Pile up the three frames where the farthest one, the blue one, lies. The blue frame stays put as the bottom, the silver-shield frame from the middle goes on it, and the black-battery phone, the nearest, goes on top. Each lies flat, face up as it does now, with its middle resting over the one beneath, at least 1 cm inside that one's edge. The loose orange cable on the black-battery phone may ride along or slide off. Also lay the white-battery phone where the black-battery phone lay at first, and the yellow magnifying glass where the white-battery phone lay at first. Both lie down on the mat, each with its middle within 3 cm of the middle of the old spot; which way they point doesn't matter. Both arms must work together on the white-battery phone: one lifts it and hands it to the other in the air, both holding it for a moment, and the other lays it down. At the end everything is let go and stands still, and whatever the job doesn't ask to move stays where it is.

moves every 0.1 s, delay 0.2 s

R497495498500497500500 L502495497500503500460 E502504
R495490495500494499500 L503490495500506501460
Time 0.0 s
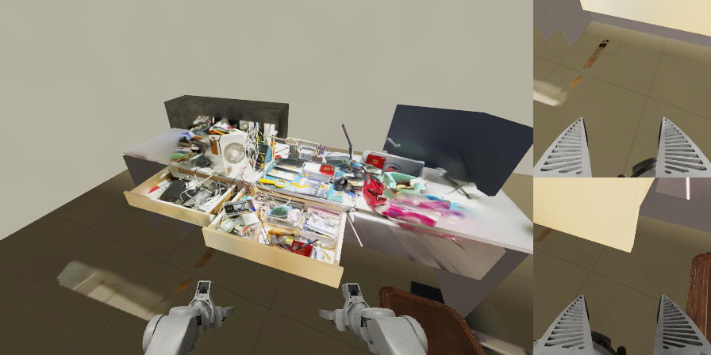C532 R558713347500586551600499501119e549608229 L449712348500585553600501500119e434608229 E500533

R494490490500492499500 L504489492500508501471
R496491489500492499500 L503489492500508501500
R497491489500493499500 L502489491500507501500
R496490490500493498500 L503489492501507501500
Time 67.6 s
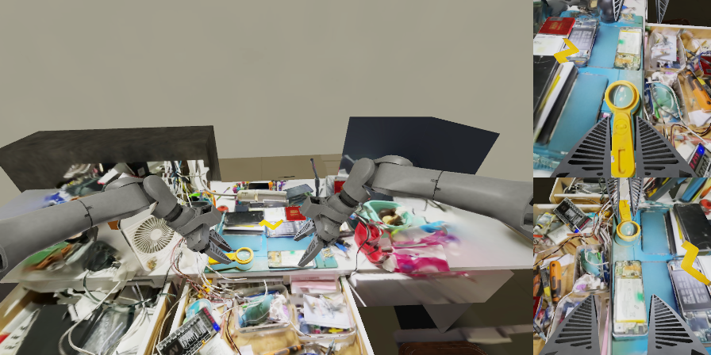C533 R526650368451587500498499600091e609562296 L467658366552585507513500401039e395549291 E500533

hold
L501500505501500499490e502501502
L503501517502501499490e509503511
L506502531503503499490e519505521
L508503538504505500490e527504529
L510502537504506501490e530502530
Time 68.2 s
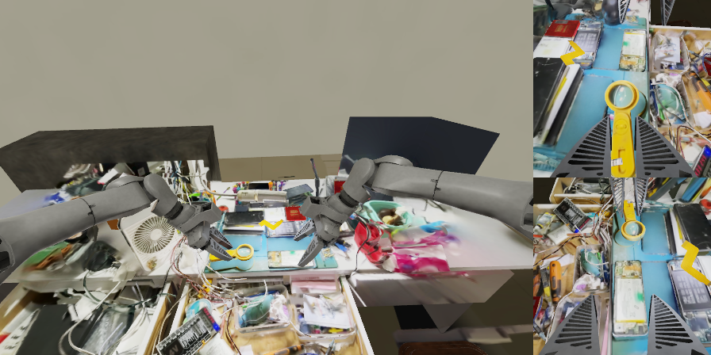C533 R526650368451587500498499600091e609562296 L467658371553584508513502401039e397550294 E500533

L509500530503506501490e528500526
L507500519502504501490e520499517
L504501508e508499507
hold
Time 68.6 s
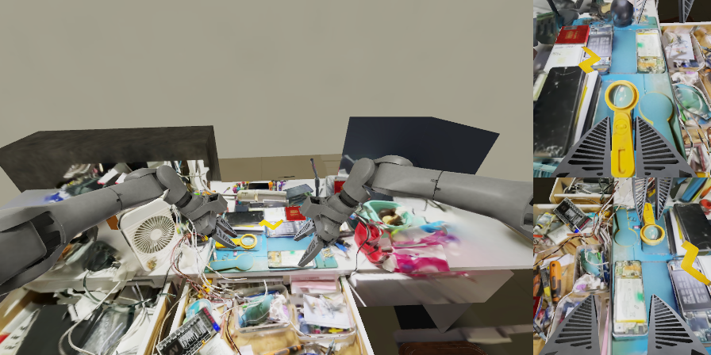C533 R526650368451587500498499600091e609562296 L470659384553584508506506400039e407550303 E500533

L499502499
L499502498
L499501499
hold
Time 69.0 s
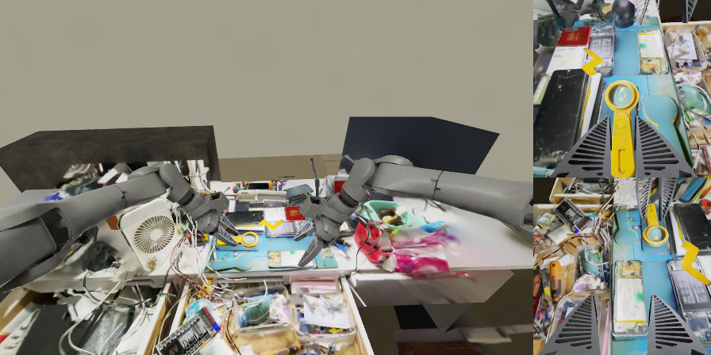C533 R526650368451587500498499600091e609562296 L470659385553584508505507400039e409550305 E500533

hold
L500506501
L500512502
L501512501
L501511499
L501507499
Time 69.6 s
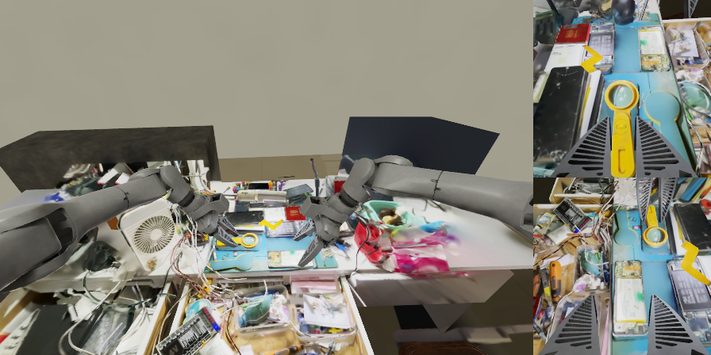C533 R526650368451587500498499600091e609562296 L470661386553585508505507400039e410551306 E500533

L500505499
L500503500500500500514
L500502500500500500514e501495503
L501495498500500500512e497491501
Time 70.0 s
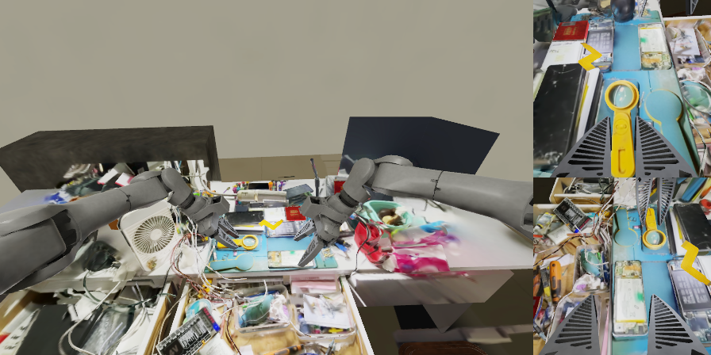C533 R526650368451587500498499600091e609562296 L470663386553585508505507400039e411551306 E500533

L500487499
L499488501
L500490496
L501489491
